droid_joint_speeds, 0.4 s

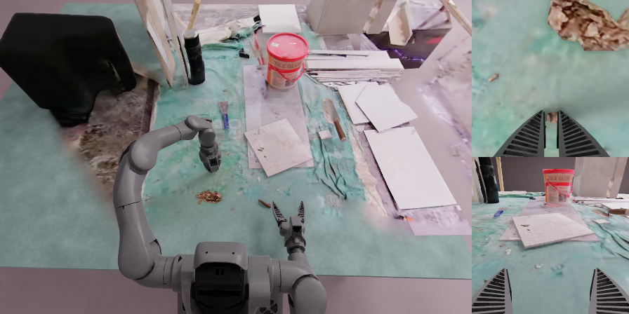R joints -127 3 9 -163 4 -17 7, 342 -259 68, 93 1 -36, 2 -100 3, 119. L joints -65 18 139 -76 -20 -29 -56, 537 101 17, 0 -1 -100, -33 95 -1, 18. Camera -88 -44 1187, 52 2 -86, 3 -100 -1

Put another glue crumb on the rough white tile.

[0.00, 0.00, 0.00, 0.00, 0.00, 0.00, 0.00, 0.01, -0.04, 0.02, -0.01, -0.02, -0.01, -0.02, -0.03, 0.92]
